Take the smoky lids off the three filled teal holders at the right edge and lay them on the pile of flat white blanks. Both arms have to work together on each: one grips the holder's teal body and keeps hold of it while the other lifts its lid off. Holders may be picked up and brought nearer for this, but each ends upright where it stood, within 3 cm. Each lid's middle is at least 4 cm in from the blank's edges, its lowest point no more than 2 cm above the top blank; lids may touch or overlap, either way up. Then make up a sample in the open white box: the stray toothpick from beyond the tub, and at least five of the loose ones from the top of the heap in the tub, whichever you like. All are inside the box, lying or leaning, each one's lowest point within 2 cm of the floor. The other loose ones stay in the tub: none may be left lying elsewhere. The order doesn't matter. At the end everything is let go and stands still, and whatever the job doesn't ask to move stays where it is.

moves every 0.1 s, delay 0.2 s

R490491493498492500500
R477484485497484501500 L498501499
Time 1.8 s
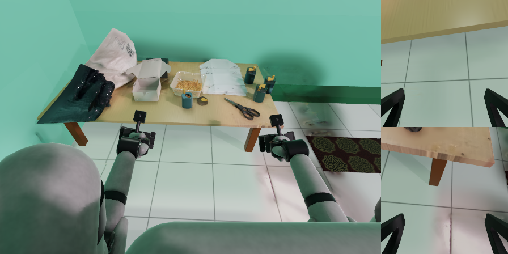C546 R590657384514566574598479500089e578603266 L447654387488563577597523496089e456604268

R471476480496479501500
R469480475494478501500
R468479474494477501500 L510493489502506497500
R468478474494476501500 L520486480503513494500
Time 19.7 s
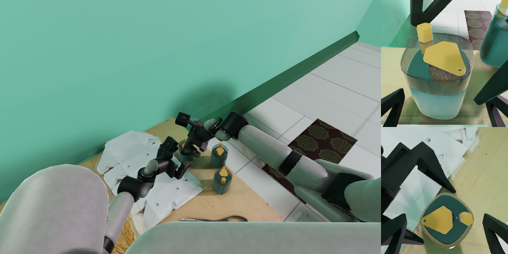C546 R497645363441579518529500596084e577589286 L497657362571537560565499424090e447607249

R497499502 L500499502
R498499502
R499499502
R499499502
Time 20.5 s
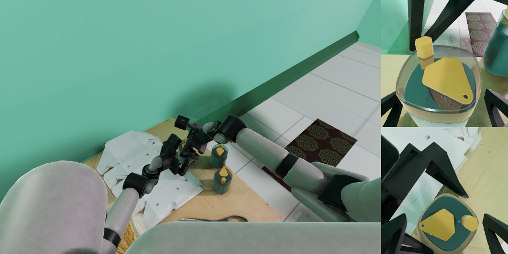C546 R496647363441578519529499596084e576590286 L499657364571536561565500424090e449608252

R499500500500500500463 L500500500500500500460
R499500500500500500463 L500500500500500500460
R499500500500500500478 L500500500500500500471
R500500500500500500486 L500499500500500500490
R501500500500500500486 L500499500500500500490
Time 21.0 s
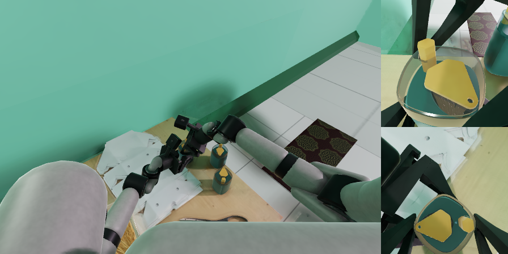C546 R496647363441578519529499596062e576590286 L499657364571536561565500424056e449608252

R500500500500500500486 L500499500500500500490
R500496500
R501492500
R501486499
R500480500
R501483500
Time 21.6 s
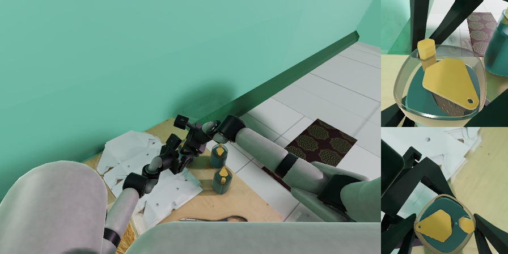C546 R495645363441578519529499596062e576590286 L499657364571536561565500424056e449608252

R502487499
R502490498
R502491498
R501491498
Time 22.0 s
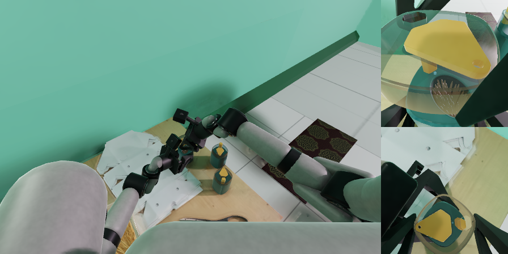C546 R495639364441578520530498595062e577588287 L499657364571536561565500424056e449608252

R501491498
R500493499
R500495499
R500496499
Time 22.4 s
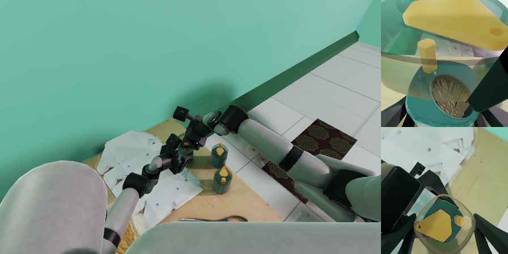C546 R495637364441578520530498595062e578587287 L499657364571536561565500424056e449608252

R499496499
R499496499
R500496499
R500497499
R499498499
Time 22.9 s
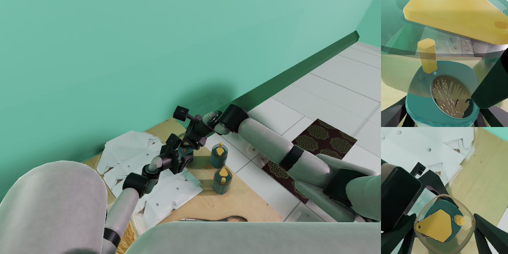C546 R495637364441579519530499595062e578587287 L499656364571536561565500424056e449608252

hold
hold
hold
L500500500500500500531
L500500500500500500531
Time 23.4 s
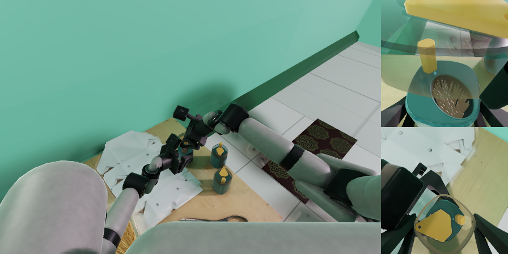C546 R495636363441579519530499596062e578587287 L499656364571536561565500424056e449608252

L500500500500500500522
hold
L491498492
L482496484
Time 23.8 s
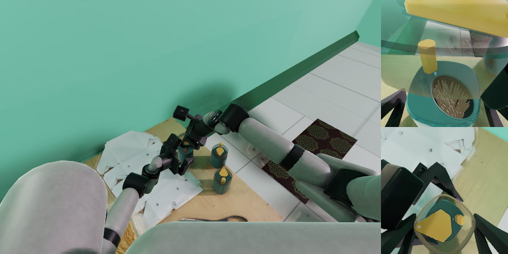C546 R495636363441578519529499596062e578587287 L499656364571536561565500424086e448607251

L473494475
R502502500 L471492471
R490498498 L480489466
R478495494 L489491462
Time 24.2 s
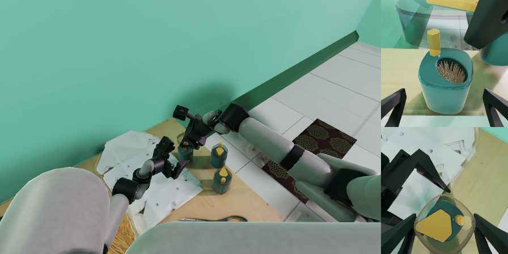C546 R495636363441578519529499596062e577587288 L491653359570535562566501425086e444606245

R458496490 L500495451497500501500
R448499489 L505499441496499501500
R446509487499500500490 L509500436496500501500
R449516487 L509501435495500501500
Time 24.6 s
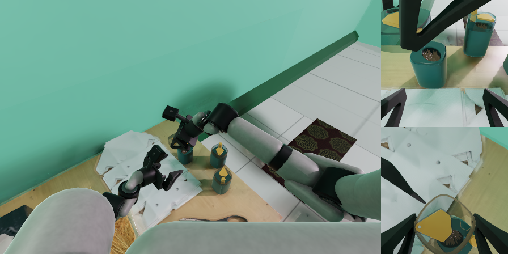C546 R484635360441579518529499596062e571588289 L488647343571534562565502424086e437601230

R457531488 L509498445496500501500e487473463
R459540488 L508498454e485474474
R466539490 L505499475
R471535490 L503497492
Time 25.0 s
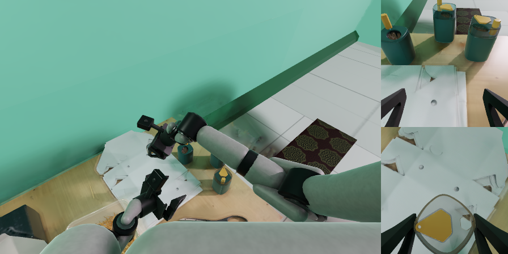C546 R466643357441579518529500596062e556590290 L490646320569539561566500425086e434594212

R482525495 L502496500
R491520497 L501495501e484492511
R498514501 L501495502e480489514
R500510501 L501496502
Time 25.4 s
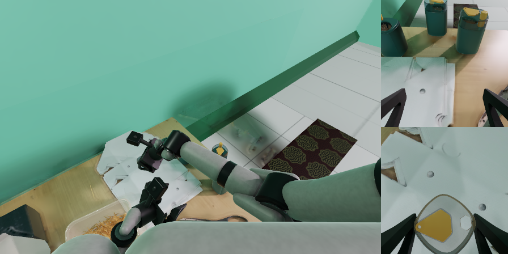C546 R456656353441579517528501596062e545592288 L490647316569540560566499425086e431590210

R499504501501501500517 L500497502
R500502501501501500517 Le484490514
R500501501500500500514 Le479487518
L499501500
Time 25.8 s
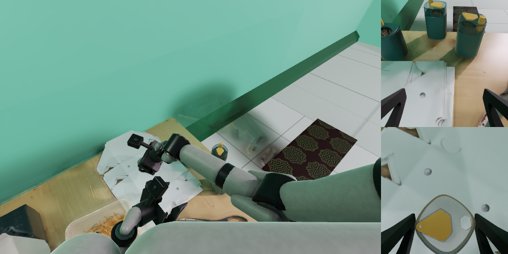C546 R456659353441579517529500596070e544592288 L491645316570538561566500425086e428588213

hold
Le491494509
Le491494509
hold
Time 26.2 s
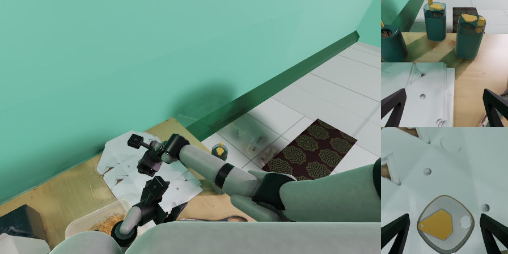C546 R456660353441579517529500596078e544592288 L491645316570538560565500424086e424586216

hold
hold
hold
hold
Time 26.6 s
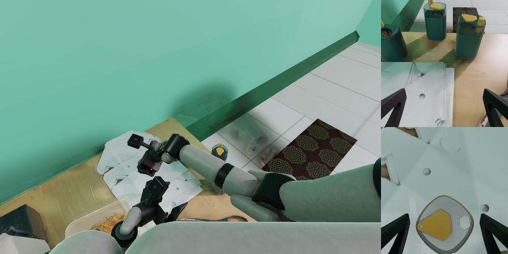C546 R456660354441579517529500596078e544592288 L491645316570538560565500424086e422585218

hold
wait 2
R501485499
R501471499
R502455500 Le488491515
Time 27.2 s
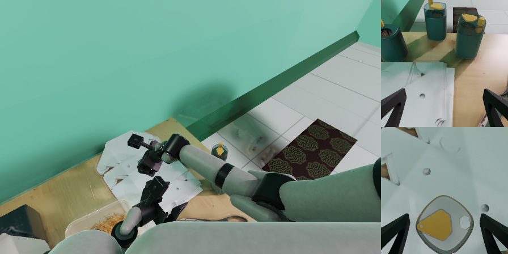C546 R456659354441579517529501596078e544592288 L491645316570538560565500424086e422584219

R506451499 Le484488520
R515459501501500500500
R520470502
R535486505500499501500 Le488488519
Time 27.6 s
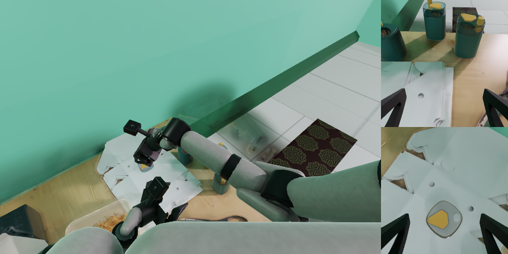C546 R457641354440578518529500596078e550591289 L491645316570539560565500424086e419582223

R544493509500499503500 Le485485524
R559499516501500504500 L498501500
R564501516501499505500 L497499502
R567502516501498505500 Le490488519
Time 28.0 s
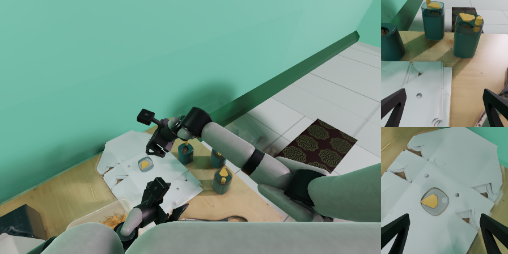C546 R470633357436575518528500596078e562590289 L492645316570539560565499424086e416579227

R567502514501498505500 Le489486523
R566502509501498507500
R566502506501498508500 L498499502
R567504497500498509500 L503491503497500502500
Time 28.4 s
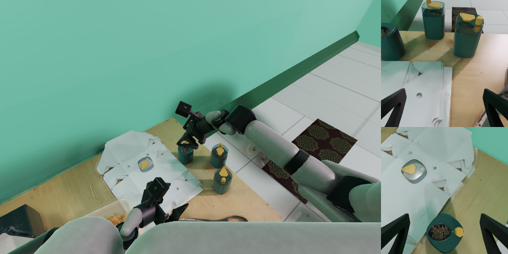C546 R496631365429567519525500597078e581589283 L492645316570538560565499424086e414577232

R566504489501497510500 L506481508495500505500e484470537
R564505481501496512500 L515469518492503510500e485468543
R563506476501496513500 L515464526490503515500
R554508476501497511500 L521463537492503515500
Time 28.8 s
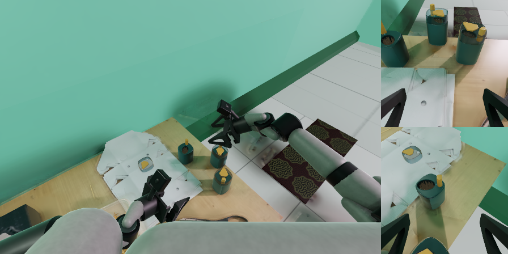C546 R523630365418554518521499598078e596588273 L494640319569543558566498425086e411572239

R548512477499498509500 L528469541490503515500
R532515482499498508500 L536472551494502512500e530536548
R522521489500499505500 L543484546494502509500e542536557
R506531493499499504500 L541497543492502511500
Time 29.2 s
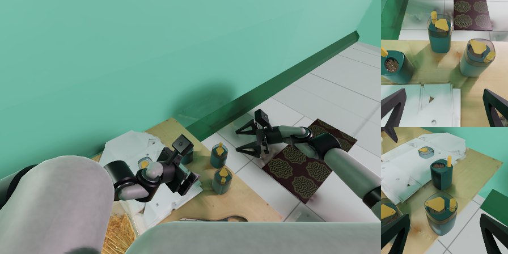C546 R544632357410540516517499599078e602589262 L504628333560563549563500422086e415573256

R495538497 L541495544494503510500
R489536500 L537495533495503508500
R486531501 L529499524496503508500
R491514503 L514501510497503507500
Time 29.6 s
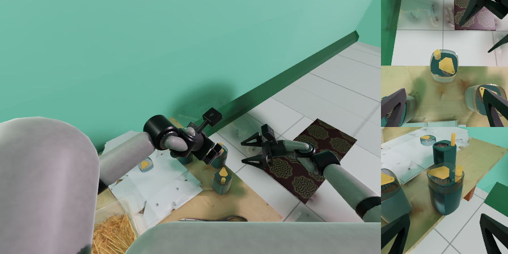C546 R548646354408537515517501599078e598593262 L520626350554574541562498422086e433584276

R495502502 L503503499499502505500
R497496501 L496506494499501505500e501501499
R498497500 L496506494499501505500
R498498500 L497506493499502504500
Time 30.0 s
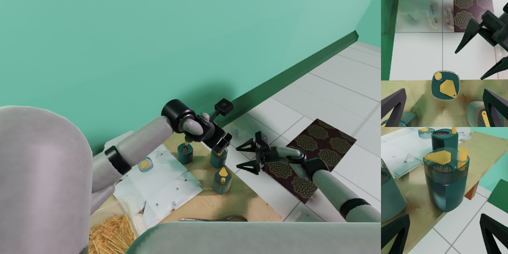C546 R545652355408536515517501599078e593596265 L526625356552576539561499421086e441585284

R498498500 L497505494499502504500
L497503496500501503500
L497502499
L499502499
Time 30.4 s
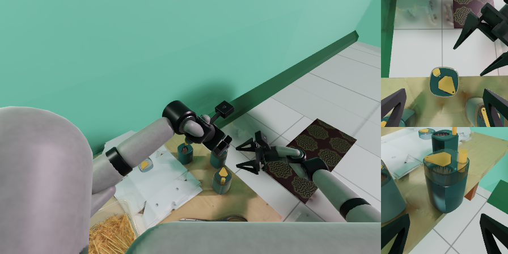C546 R545652355408536515516501599078e593596265 L526626355551578537561499420086e441585284

L499501499
hold
hold
hold
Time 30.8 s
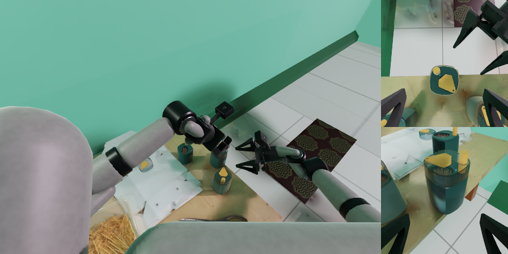C546 R545652355408536515516501599078e593596265 L526627355550578537560500420086e441585284

hold
L503509503
L506518505
R489505502 L511526507
R479510504 L517526510501500496500
R471511506 L516523508501501496500
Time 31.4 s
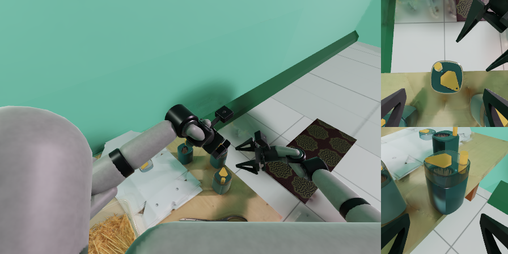C546 R544652355408536514516501599078e592596265 L525632355547580537560502420086e443585285

R469510506 L513520505501501496500
R471506506 L511517504501500497500
R473504505 L509517503501500497500
R486503503 L510508501501501496500
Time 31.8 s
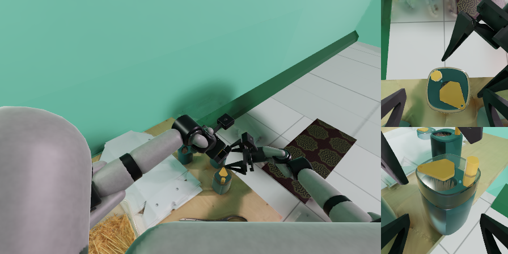C546 R534655356408536514515500599078e587598268 L528642358547580537560502420086e446587285

R496502502 L508501501501500496500
R502503501 L508496502502500496500
R502503501 L508496502502500497500
R502504500 L507496503501500497500
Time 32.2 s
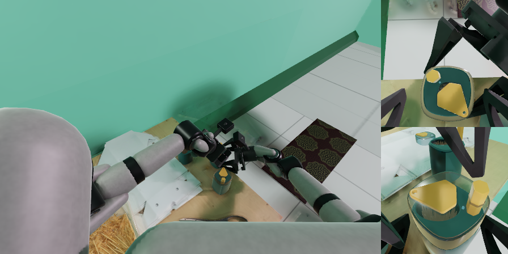C546 R527655357407535514515500599078e584599270 L528647358547580536560501420086e448588285

R502504501 L506497503501500497500
R502503500 L504497502
hold
hold
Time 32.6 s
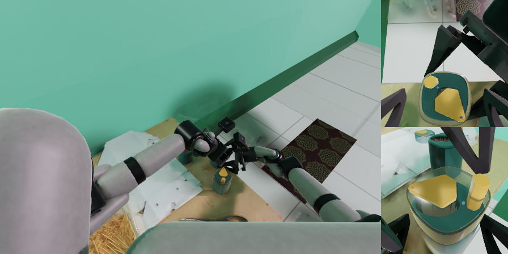C546 R528656357408536514515501599078e584599270 L530646358549579537560501420086e448588285

hold
R500500500501500500467 L501501500500500499462
R500500500501500500467 L501501500500500499462
R499499500500500500481 L500501499500500500477
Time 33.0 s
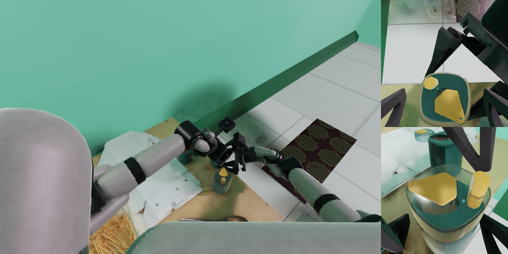C546 R528657357408536514516501599071e584599270 L530646358549579538560501420079e448589285

R499499500500500500484 L500500500500500500493
R500500500500500500484 L500499500500500500493
R500499500500500500484 L500499500500500500493
L500496500
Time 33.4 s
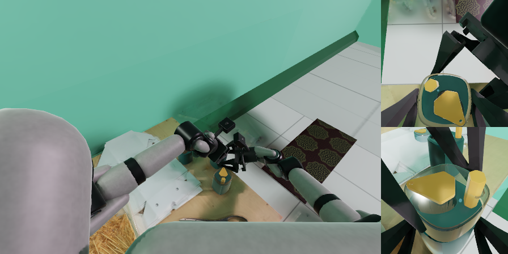C546 R528657357408536514516501599062e584599270 L530646358549578537560500420056e448589285

L500492500
L499487500
L498483500
L495487500
L494491500499500503490
L494493499499500503490
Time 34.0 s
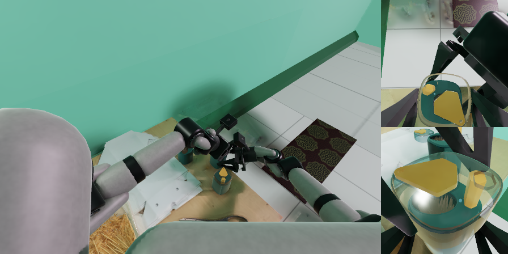C546 R528656357408536514516500599062e584599270 L532641358552577538560499420056e448588285

L494492500
L494492500499499503504
L494493500499499503500
L495493499499500503490
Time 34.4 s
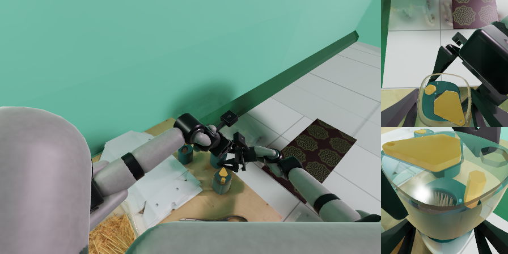C546 R528656358408536514516500599062e584599270 L532638358552577537560499420056e447587286

L495495499
L494497500
L494500499499499502504
L494501499
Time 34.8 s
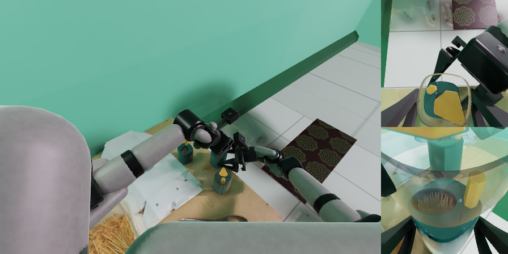C546 R528656358408536514516500599062e584599270 L532635358551577537559499420056e447587286

L495501499499500502490
L496501499
L498501499499500501504
hold
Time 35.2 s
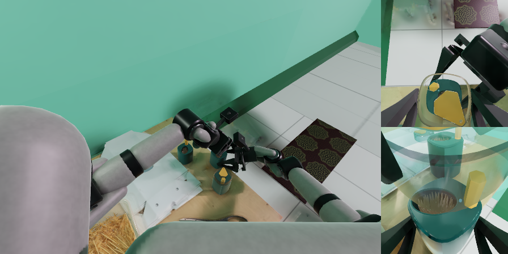C546 R528656358408536514516500599062e584599270 L531635358550578537560500420056e447587286

L500499500500500500490
hold
L501499500500500500504
hold
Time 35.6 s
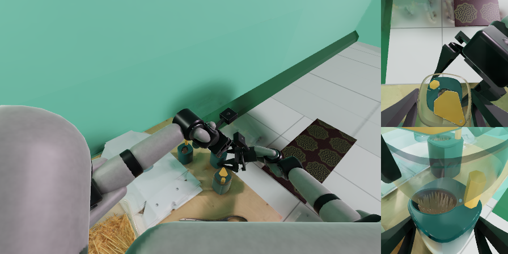C546 R528656358408536514516500599062e584599270 L530636358550579537560500420056e447586286

L500499500500500500490
R498500502 L497500501
R495500503 L495500503500500500504
R494501503 L493500504
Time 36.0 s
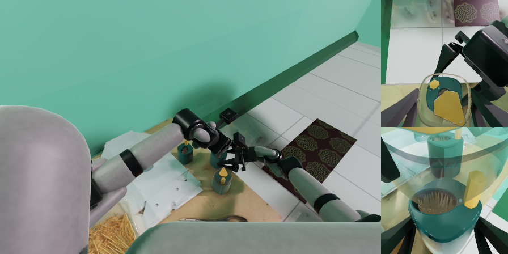C546 R528656358408536514516500599062e584599270 L530635358550579537560500420056e446586286

R493500504 L494500504500500500490
R496501503500500500520 L486497499
R498501502500500500520 L478493493501500499504
R500501501500500500516 L462495486
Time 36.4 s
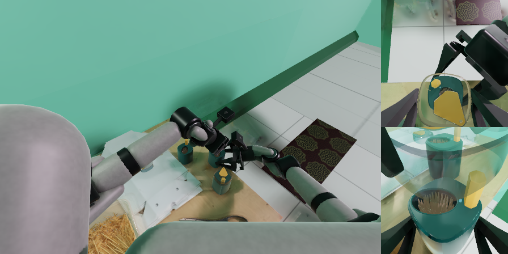C546 R526656359408536514516500599064e583599270 L527635359549579537560500420056e444585286

L452502480500501500490
R511499499 L445505477
R522497497 L443503478501501499504
R537492495 L443503477
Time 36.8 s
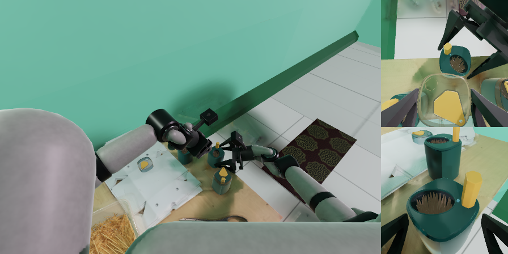C546 R526656359408536514516501599081e584599271 L511633353548580536559501420056e431579278

R547489494 L442505475500502499490
R543488491 L445505475
R536489489 L445505476500502499504
R524492484500501500500 L452513478
